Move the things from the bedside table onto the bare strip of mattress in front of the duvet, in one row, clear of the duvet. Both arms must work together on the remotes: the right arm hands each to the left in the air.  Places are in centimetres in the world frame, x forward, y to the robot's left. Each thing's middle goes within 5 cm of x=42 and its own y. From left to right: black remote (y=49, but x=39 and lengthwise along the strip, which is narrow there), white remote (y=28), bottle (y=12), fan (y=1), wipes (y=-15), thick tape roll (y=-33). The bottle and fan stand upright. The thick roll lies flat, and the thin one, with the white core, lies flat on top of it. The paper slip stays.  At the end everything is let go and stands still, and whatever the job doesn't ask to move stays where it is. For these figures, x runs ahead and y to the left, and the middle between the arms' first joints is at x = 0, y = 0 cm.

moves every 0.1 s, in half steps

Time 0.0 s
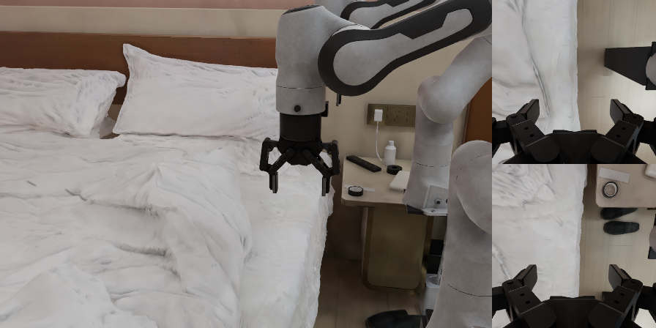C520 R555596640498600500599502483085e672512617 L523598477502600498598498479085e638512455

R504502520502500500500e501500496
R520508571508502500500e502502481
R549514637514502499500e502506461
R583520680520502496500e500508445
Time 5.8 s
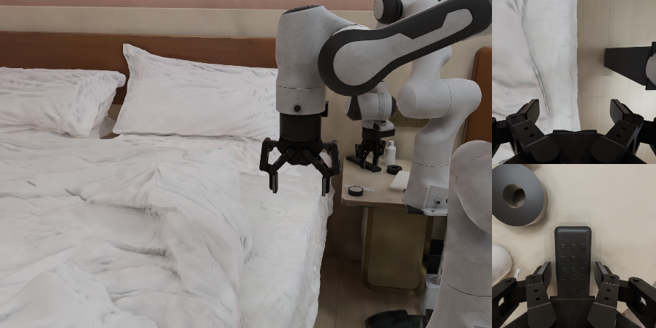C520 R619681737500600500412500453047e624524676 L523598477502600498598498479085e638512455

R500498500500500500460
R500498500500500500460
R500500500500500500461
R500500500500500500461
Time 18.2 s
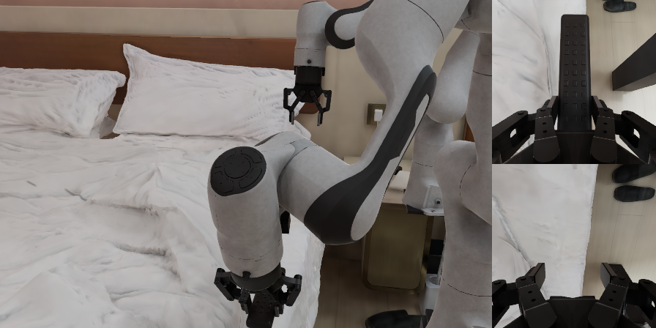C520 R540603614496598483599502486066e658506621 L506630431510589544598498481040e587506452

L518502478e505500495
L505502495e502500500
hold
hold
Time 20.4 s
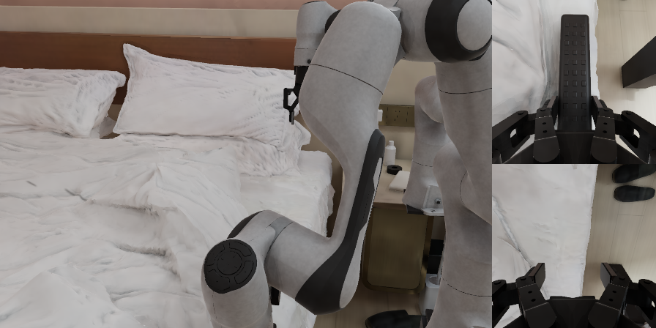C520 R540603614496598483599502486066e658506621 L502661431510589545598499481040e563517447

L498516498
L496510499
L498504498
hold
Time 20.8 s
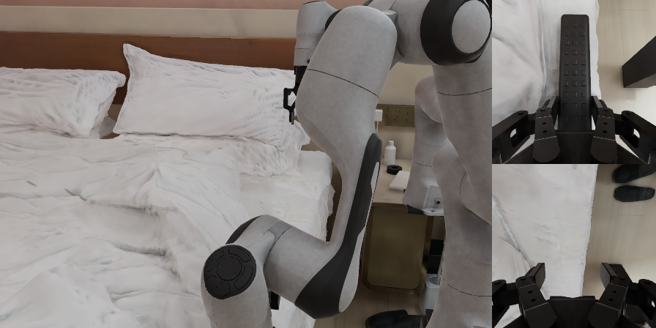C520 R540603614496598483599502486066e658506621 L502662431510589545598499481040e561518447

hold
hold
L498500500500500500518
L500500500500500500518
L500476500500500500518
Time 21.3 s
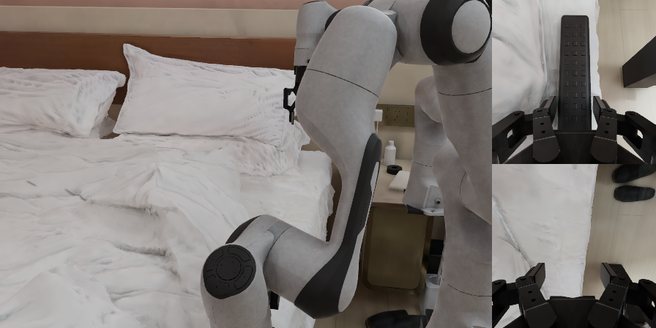C520 R540603614496598483599502486066e658506621 L501662431510589545598499481049e563517448

L500452500500500500513
L510420518498500500506
L521408538494500501500
L536418562490502500500
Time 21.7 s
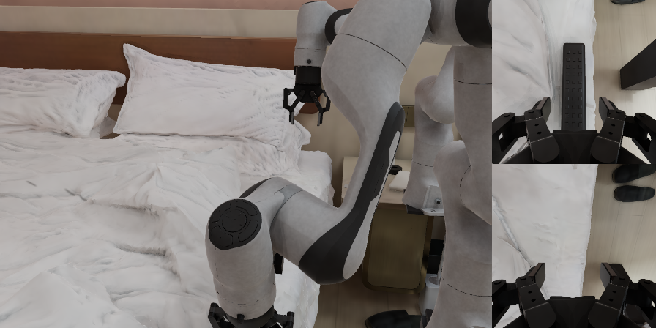C520 R540603614496598483599502486066e658506621 L503646436509590543598500481059e576510451

L538430569486500501500
L538438571486500501500
L538436571486500503500
L540432569488500503507
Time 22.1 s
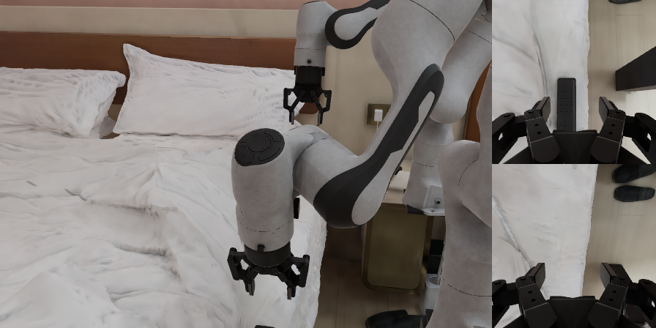C520 R540603614496598483599502486066e658506621 L510631451507594535598500480060e600505457

L540434569488500503507
L540434569488500501507
L538434569486500501500
L523462540492500502500
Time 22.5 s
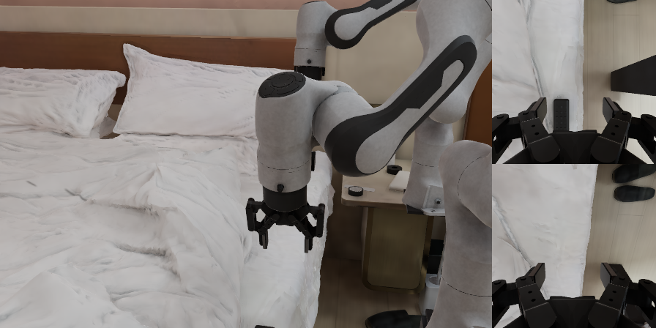C520 R540603614496598483599502486066e658506621 L517617465505596527598500480068e620506460

L508492510
L500512490
L498506498
L499496504
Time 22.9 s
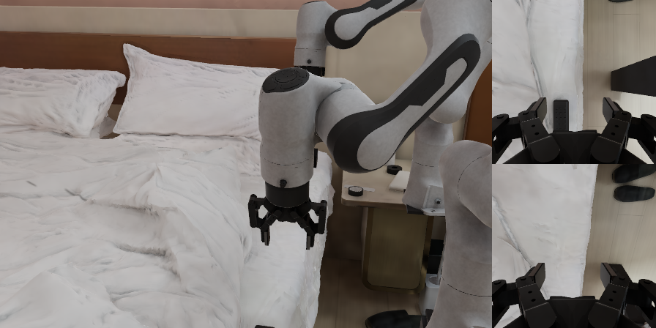C520 R540603614496598483599502486066e658506621 L518618465505596526598500480068e623506461

hold
hold
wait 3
R501500512500502500500e502500498
R503506540498506500500e501500494
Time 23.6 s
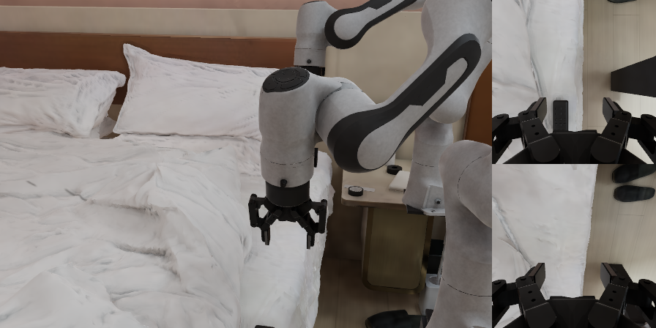C520 R540603616495598483599502484066e657506621 L518618465505596527598500480068e623506461

R508512582498512500500e499500486
R518520619496516499500e495500479
R531522641494520501500e492500475
R548526651492522502500e490500472
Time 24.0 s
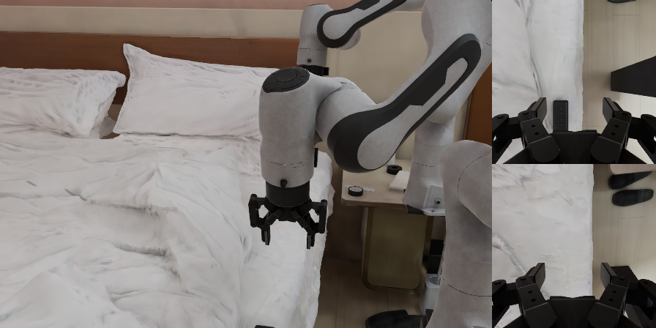C520 R545607642493598481596501470066e656506617 L518618465505596527598500480068e623506461

R567528657493524504500e488500472
R585528651493524504500e483500471
R596526641493524506500e482500473
R605526622493524508500e478500474
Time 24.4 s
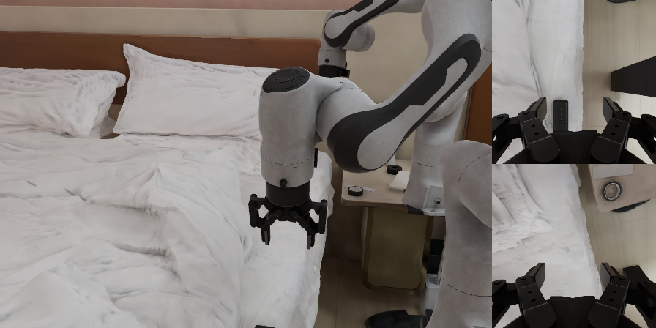C520 R564613674486596477588501452066e653506612 L518618465505596527598500480068e623506461

R606526602496524509500e481500478
R602522580495520507500e482500482
R587518559497516507500e484500485
R564512539499512506500e485500489
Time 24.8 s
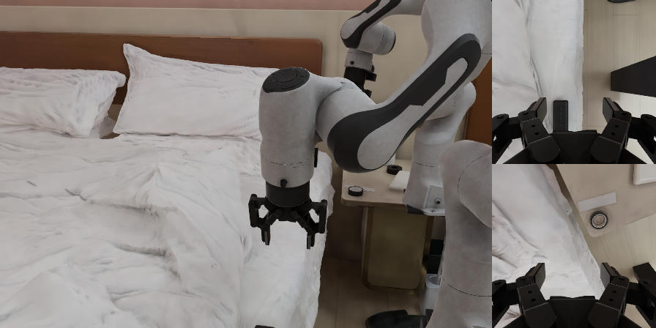C520 R584617690479595477580504440066e649506609 L518618465505596527598500480068e623506461

R537508519499508504500e492500492
R511502504e497500495
hold
hold
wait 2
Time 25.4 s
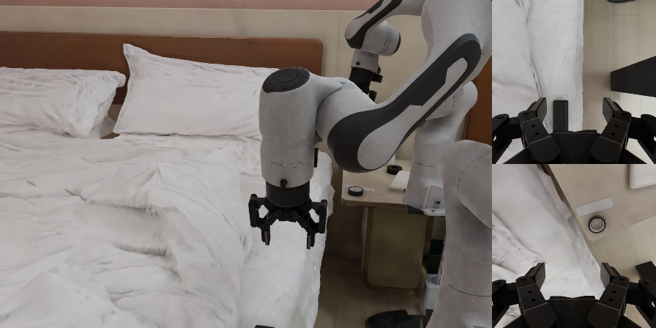C520 R587618692477595477578504438066e648506608 L518618465505596526598500480068e623506461

hold
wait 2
R505504505e498500500
R519510514500504500500e491498506
R541522528498508500500e481494514
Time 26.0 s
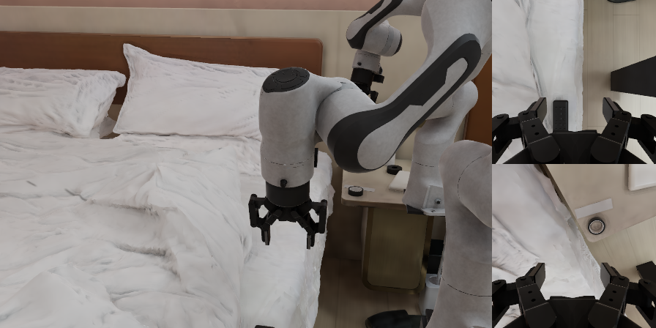C520 R590619693476595478577504436066e647506609 L518618465505596526598500480068e623506461

R564536539496512501500e471492527
R584544545496518501500e467490538
R602550545496520501500e469492546
R619554539494522501500e475494555
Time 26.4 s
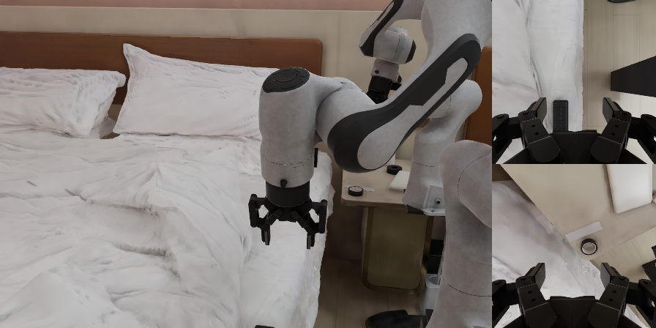C520 R609628701473594478567502426066e642504616 L518618465505596526598500480068e623506461

R631562528492524502500e482494565
R641566516493526504500e491498572
R645566499493526506500e503502571
R648568482495528507500e515504570
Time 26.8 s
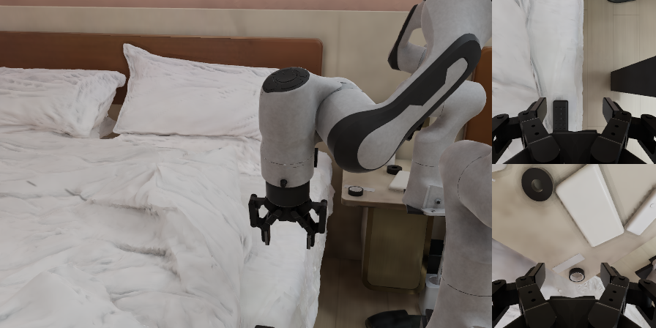C520 R640642703465591479550499413066e641504630 L518618465505596526598500480068e623506461

R642570465495528507500e530508569
R630568449495528507500e542512562
R617564437496526509500e551514554
R603560430498524509500e557516543
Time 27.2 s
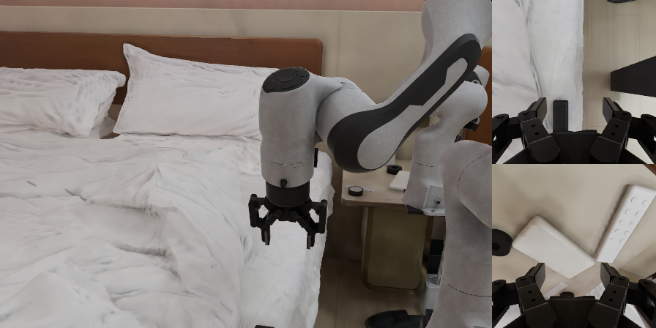C520 R666656690456588485531499405066e650507641 L518618465505596526598500480068e623506461

R588556425500524508500e560518532
R570550425500522508500e560518520
R553542433499518506500e556516510
R537536445501514504500e545516509
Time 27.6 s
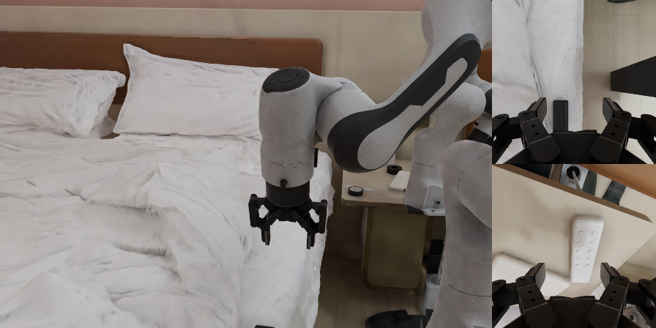C520 R680665675449585492515500401066e661510645 L518618465505596526598500480068e623506461

R522524462500510502500e531512503
R512512479500506502500e519506502
R507506492e509504502
hold
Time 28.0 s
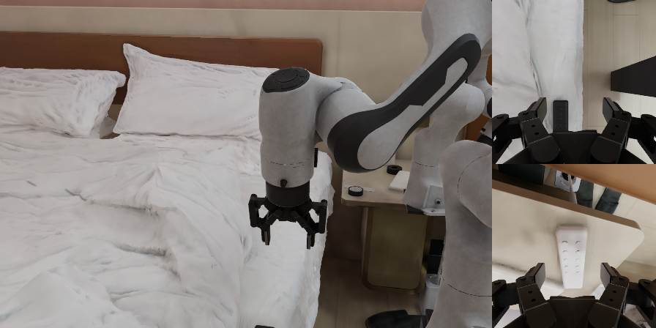C520 R682668671447585494511500401066e664511645 L518618465505596526598500480068e623506461

hold
hold
hold
R490520500
R481536498
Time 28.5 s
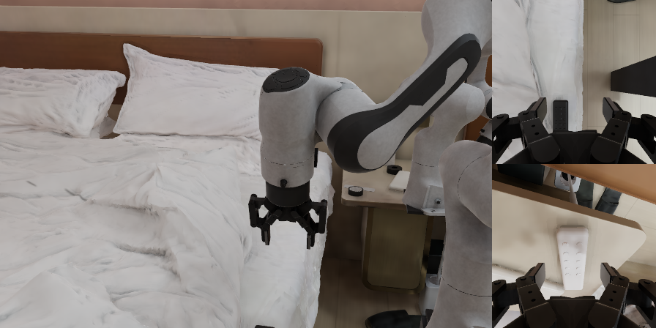C520 R681670671447585494511500401066e665512647 L518618465505596526598500480068e623506461

R477542497
R484530500
R492512502
R492512500
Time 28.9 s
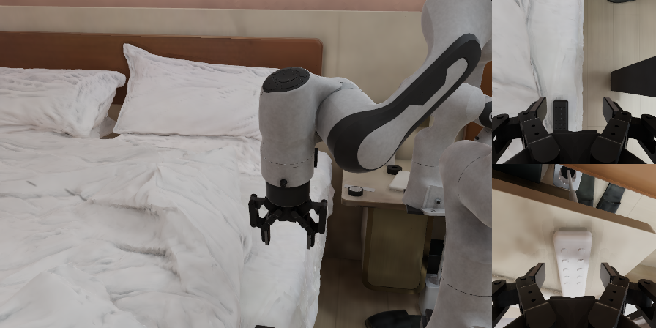C520 R678675671447585494511500401066e669515651 L518618465505596526598500480068e623506461

R491514498
R492518500
R494514501
R494512501
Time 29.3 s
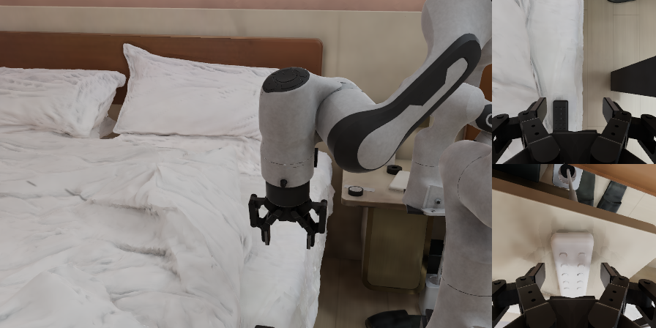C520 R676678670447585494511500401066e671516653 L518618465505596526598500480068e623506461

R492512500
R494510499
R498504498500500500460
R500500500500500500460
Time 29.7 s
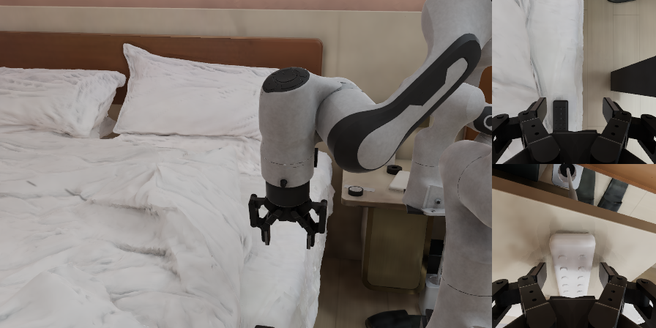C520 R675680670447585494511500401059e671517654 L518618465505596526598500480068e623506461

R500498500500500500460
R500498500500500500460
R500498500500500500460
R500500500500500500460
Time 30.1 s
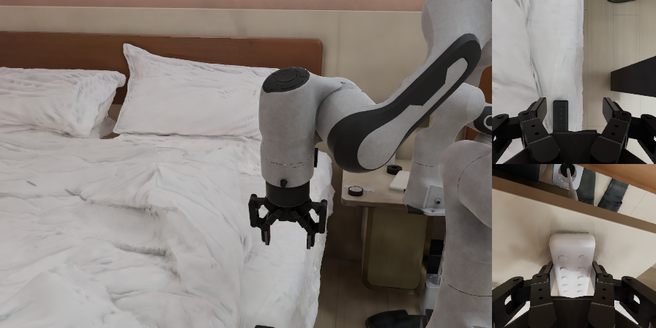C520 R675680670448585494511500401041e671517654 L518618465505596526598500480068e623506461

R500500500500500500460
R497470503500498500460
R491442506
R463420529502490498490
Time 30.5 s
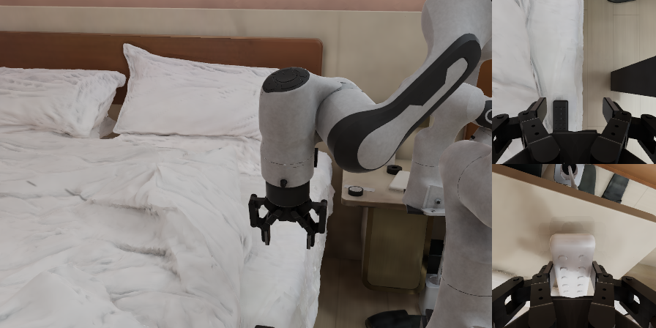C520 R674672672448585494513501401041e665513649 L518618465505596526598500480068e623506461

R439422548501482496490
R423428560497478495490
R429428559499480496490
R436426555501482496490
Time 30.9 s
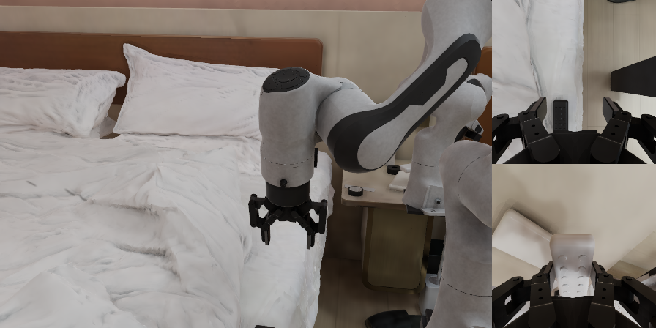C520 R660656684452587486528500404041e647506639 L518618465505596526598500480068e623506461

R434428553499482496490
R458458532500488498490
R488488511
R511508494
